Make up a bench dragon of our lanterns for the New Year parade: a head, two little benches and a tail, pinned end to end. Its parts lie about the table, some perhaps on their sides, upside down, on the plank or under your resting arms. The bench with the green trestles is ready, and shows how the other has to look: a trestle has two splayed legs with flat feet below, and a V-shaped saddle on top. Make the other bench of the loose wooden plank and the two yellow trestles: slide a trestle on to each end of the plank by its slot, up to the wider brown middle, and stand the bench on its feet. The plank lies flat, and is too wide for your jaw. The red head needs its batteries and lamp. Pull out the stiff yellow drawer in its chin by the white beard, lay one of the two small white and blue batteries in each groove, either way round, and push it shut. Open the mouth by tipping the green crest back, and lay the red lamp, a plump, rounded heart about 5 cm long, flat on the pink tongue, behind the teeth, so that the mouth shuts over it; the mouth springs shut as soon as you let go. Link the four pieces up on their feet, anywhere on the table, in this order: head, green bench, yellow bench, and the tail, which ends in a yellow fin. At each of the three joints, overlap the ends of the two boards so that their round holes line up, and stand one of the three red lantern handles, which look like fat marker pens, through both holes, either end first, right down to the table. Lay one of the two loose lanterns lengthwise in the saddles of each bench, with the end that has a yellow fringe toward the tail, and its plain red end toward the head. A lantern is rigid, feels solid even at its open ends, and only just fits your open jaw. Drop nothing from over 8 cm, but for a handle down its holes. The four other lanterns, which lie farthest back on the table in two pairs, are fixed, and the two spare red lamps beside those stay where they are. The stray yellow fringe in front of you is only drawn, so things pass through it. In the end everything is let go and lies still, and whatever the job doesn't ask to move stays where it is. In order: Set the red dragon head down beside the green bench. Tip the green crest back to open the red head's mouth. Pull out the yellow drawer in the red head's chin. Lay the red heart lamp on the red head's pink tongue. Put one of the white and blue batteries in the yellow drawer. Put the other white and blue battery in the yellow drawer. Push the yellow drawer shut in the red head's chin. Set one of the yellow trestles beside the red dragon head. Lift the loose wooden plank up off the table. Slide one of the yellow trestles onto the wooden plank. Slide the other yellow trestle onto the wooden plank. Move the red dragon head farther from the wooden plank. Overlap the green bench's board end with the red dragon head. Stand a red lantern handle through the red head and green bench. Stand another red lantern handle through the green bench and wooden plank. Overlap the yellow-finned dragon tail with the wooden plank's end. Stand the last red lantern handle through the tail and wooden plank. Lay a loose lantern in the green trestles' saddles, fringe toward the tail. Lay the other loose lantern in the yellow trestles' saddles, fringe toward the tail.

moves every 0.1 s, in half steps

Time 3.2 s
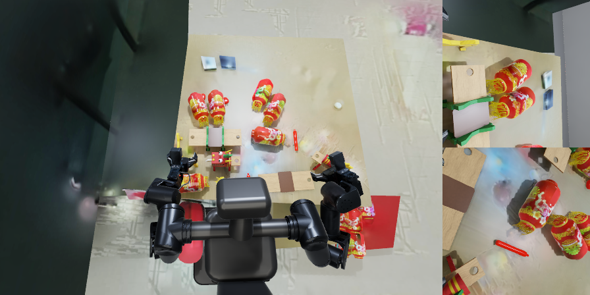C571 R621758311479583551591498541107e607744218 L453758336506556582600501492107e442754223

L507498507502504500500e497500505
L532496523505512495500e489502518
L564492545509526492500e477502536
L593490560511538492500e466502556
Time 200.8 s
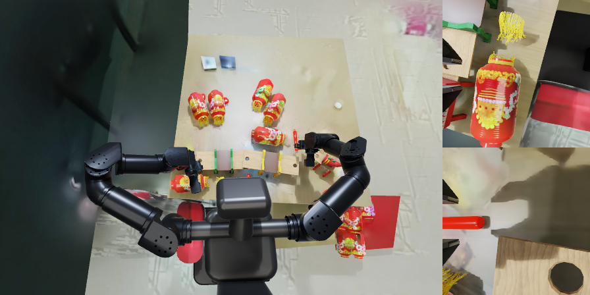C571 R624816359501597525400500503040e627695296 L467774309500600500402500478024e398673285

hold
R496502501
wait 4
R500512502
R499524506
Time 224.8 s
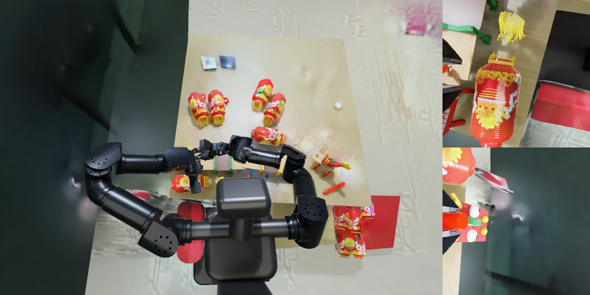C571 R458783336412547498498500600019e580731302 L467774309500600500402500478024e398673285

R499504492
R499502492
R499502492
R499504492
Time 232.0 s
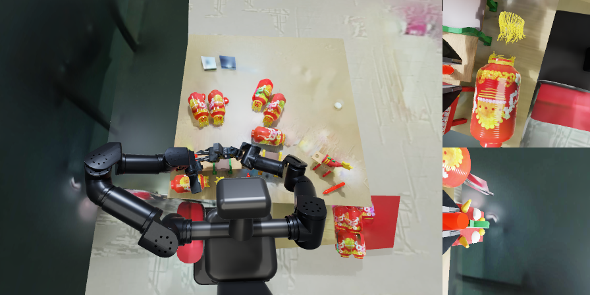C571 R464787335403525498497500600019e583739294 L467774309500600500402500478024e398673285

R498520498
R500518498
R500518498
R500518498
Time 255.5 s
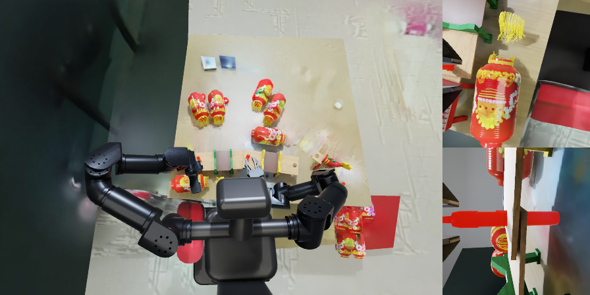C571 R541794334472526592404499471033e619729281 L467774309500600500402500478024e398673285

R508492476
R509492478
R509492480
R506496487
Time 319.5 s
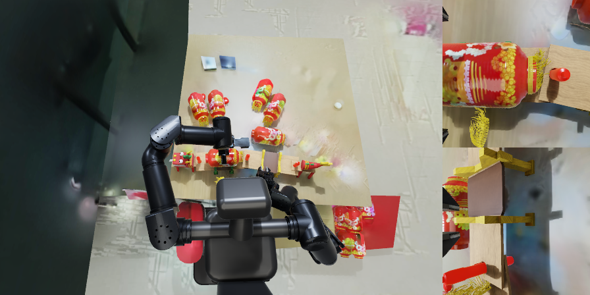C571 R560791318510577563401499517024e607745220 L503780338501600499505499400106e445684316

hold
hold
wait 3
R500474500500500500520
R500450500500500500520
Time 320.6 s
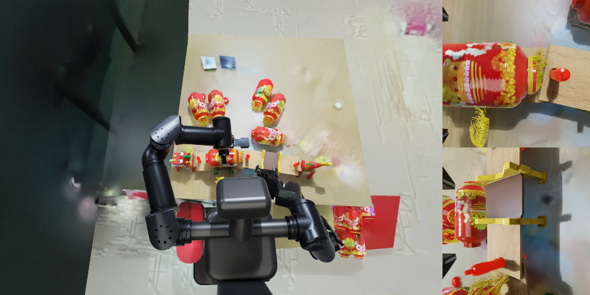C571 R561776317510578562401500516077e607746224 L503780338501600499505499400106e445684316

R502434510504500499535
R499436508502500500524
R500458510504502501515
R500484510
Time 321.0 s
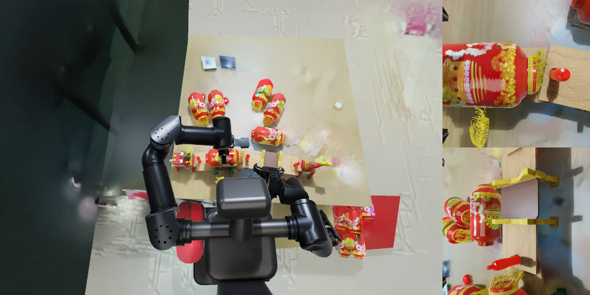C571 R561766318511577563401501516106e606748229 L503780338501600499505499400106e445684316

R498498502
hold
hold
R499502504498502502500e499502504
R496512515495506509500e498504511
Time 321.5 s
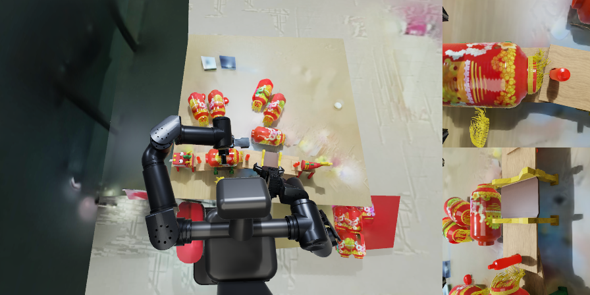C571 R561767319510578562402499518106e606748229 L503780338501600499505499400106e445684316

R495524531493512517500e497506521
R493536546490520526500e495508529
R495544558487526532500e492510538
R497550569486532537500e491512544
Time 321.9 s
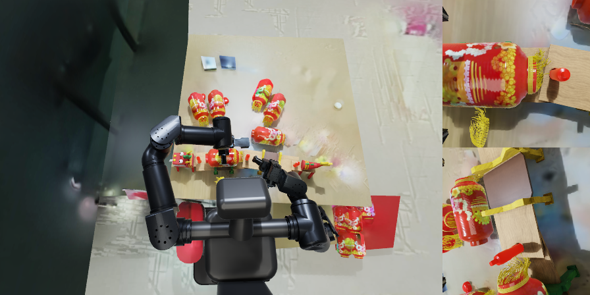C571 R559775328503584554408481534106e605750235 L503780338501600499505499400106e445684316

R505552582486540539500e490512552
R513554591484546541500e489510558
R524556597484550541500e488508563
R534556602486554539500e486506565
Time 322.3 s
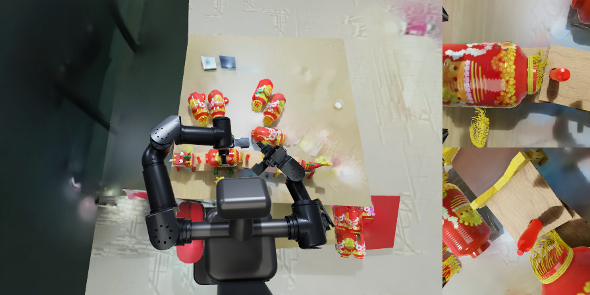C571 R562785344494589546430463562106e603752245 L503780338501600499505499400106e445684316

R544556598486558537500e486502565
R553556593487560532500e488498565
R562556583488558528500e488496563
R564552571488556524500e489494558
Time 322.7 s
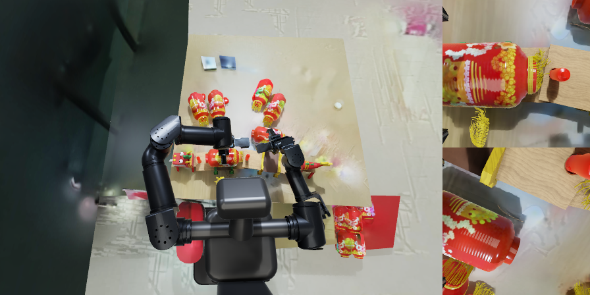C571 R575799363490591540479459589106e600751258 L503780338501600499505499400106e445684316

R564548557489552518500e488492555
R558542545490546514500e489492546
R547534531492538511500e492492538
R536524521495528507500e494494527
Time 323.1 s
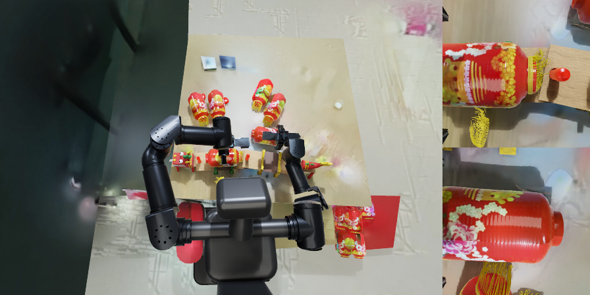C571 R586807371493593536513465593106e598750266 L503780338501600499505499400106e445684316

R520514513496516503500e497496517
R505506505e497498509
R499500504
hold
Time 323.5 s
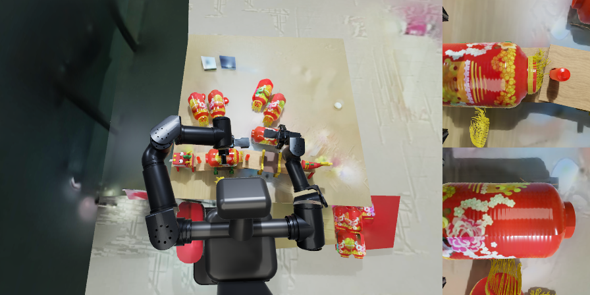C571 R588809372494593535517466592106e598750268 L503780338501600499505499400106e445684316

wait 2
R497510505
R495522509
R494526511500502498500
R495522509
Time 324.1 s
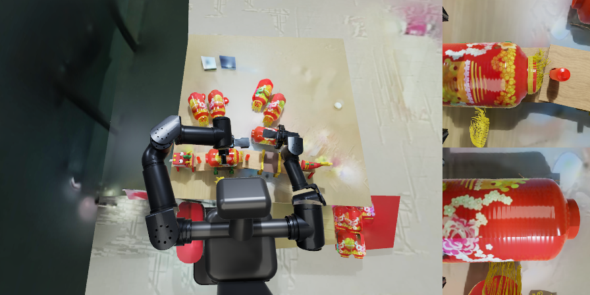C571 R587813374495593536518466592106e596750270 L503780338501600499505499400106e445684316

R495522509
R498524511
R496526511
R497520509
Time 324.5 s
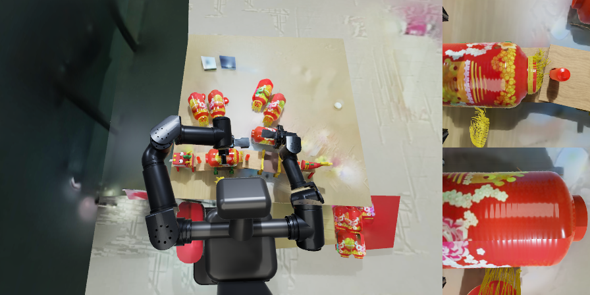C571 R587818376495593536518466592106e594749273 L503780338501600499505499400106e445684316

R497520509
R498524511
R496524511
R497520509
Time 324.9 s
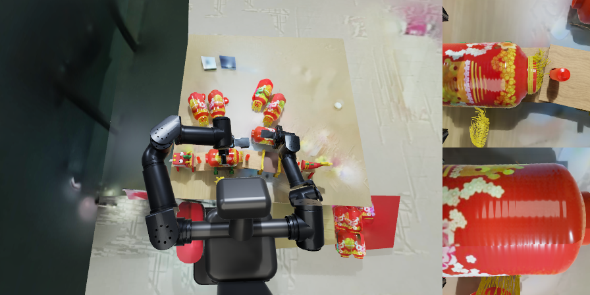C571 R587822377495593536518466592106e593748275 L503780338501600499505499400106e445684316

R497514509e504490515
R499508504e508492511
R505500503
R504498501500500498460
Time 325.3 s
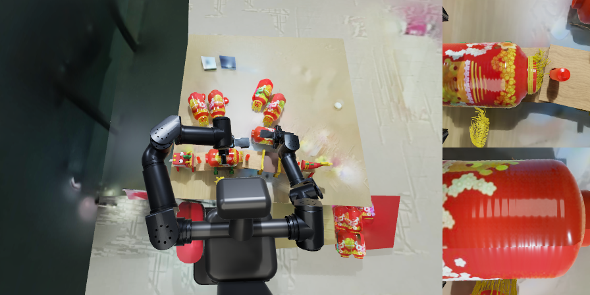C571 R586824378495593536518466592106e593748277 L503780338501600499505499400106e445684316

R502500500500500500460
R502500500500500500460
R504500499500500500460
R502500500500500500460
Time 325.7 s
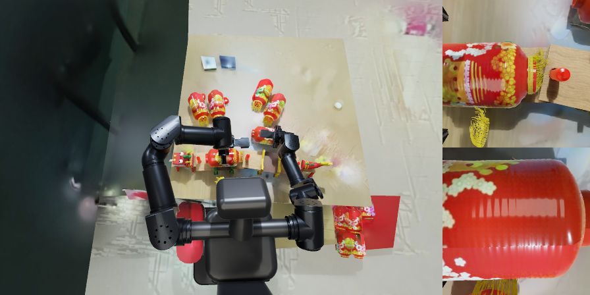C571 R586824378495593536518466592102e594747277 L503780338501600499505499400106e445684316

R500468500
R500434500
R503408504
R502398502
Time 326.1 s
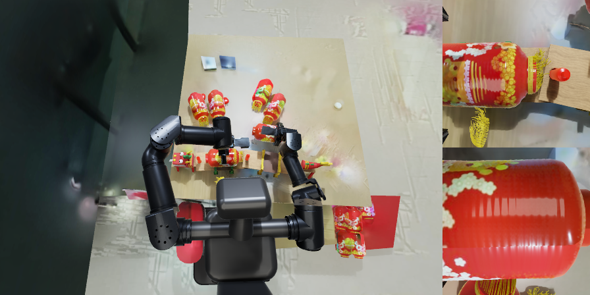C571 R586810378495594535518467593102e597747275 L503780338501600499505499400106e445684316

R503394504
R503392504
R503434504
R501476506
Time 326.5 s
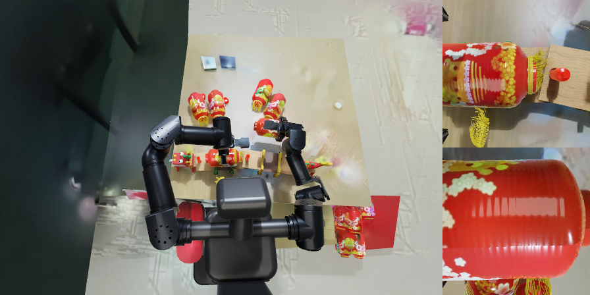C571 R586794378495593536518466592102e600746275 L503780338501600499505499400106e445684316

hold
hold
R506498489498502500490e505500495
R514496459492504501490e523500478
R519494418484504503490e544496457
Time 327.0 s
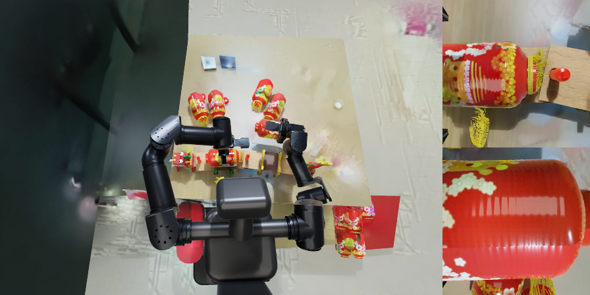C571 R588793373494595532520470593102e603746272 L503780338501600499505499400106e445684316

R518492382476500502490e561492438
R510490359472498504490e568484428
R498486348470496505490e570476428
R489484352470492505490e563472435
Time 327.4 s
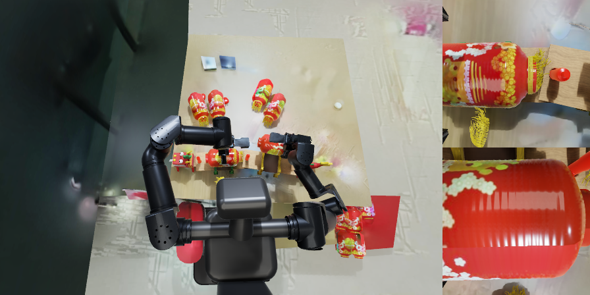C571 R589790349491598515521487597102e615743260 L503780338501600499505499400106e445684316

R482484377474490504490e549474450
R489492419482494503490e529482469
R494498464494498501490e512492486
R498500490
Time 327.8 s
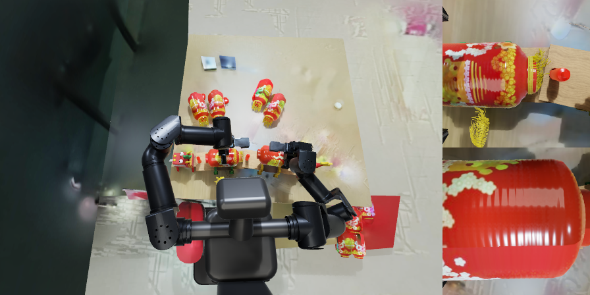C571 R587787331488599502517500599102e621739253 L503780338501600499505499400106e445684316

hold
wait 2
R500514500
R500526500
R499532496e511490504
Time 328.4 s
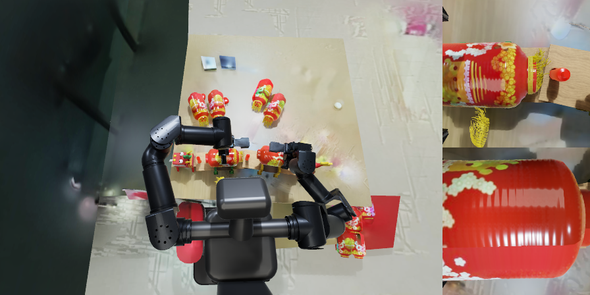C571 R586791331488599503517499599102e621739253 L503780338501600499505499400106e445684316

R497530496e515486508
R504526499
R502526500
R500524500
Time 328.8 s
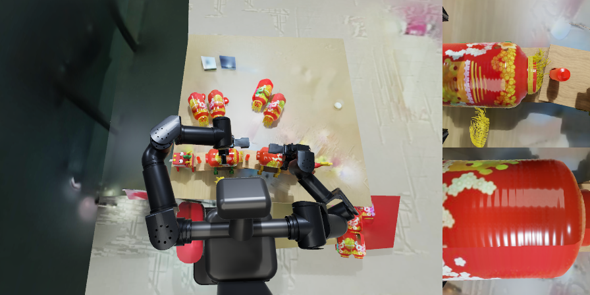C571 R587796332489599503517499599102e623738253 L503780338501600499505499400106e445684316

R497528496e505496505
R497530496e505496505
R502522500
R500516502
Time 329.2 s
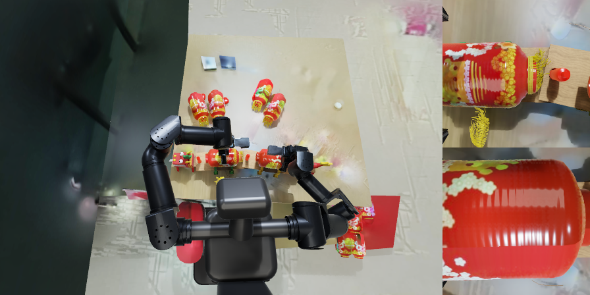C571 R587801331489599502517500599102e623738253 L503780338501600499505499400106e445684316

R496514503
R496508501
R496502501
R498500500500498500514
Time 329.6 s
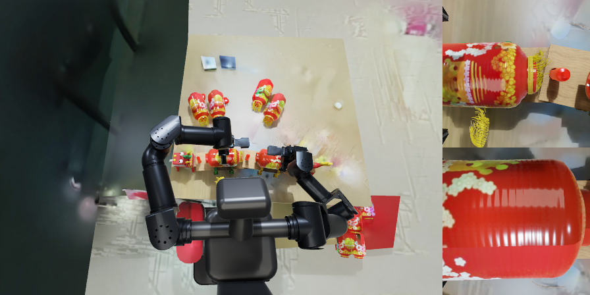C571 R587802331489599502517500599102e622738253 L503780338501600499505499400106e445684316

R498500500500498500505
hold
hold
hold
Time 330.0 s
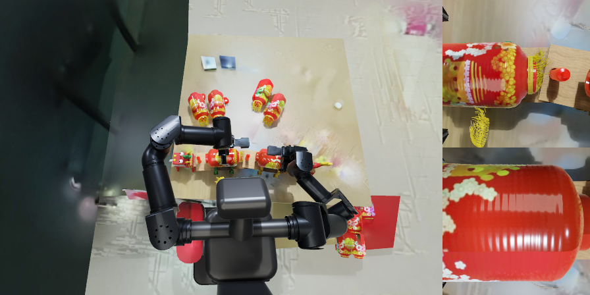C571 R587802331488599502516500599106e623738254 L503780338501600499505499400106e445684316

hold
hold
R504472499
R506444499
R511428504
